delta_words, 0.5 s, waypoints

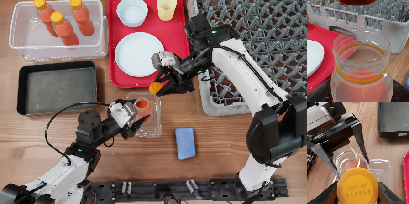R 17 691 264, -77 57 -30, -21 23 95, 38. L -39 769 219, 77 28 57, 60 0 -80, 60. Camera 890, 0 95 30, 100 0 0

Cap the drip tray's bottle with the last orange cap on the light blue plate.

R left 28 down 5 near 28 tipaway 12 ccw 15 tipleft 5 close 4 L left 6 down 28 near 9 tipnear 6 ccw 1 tipleft 2 close 11
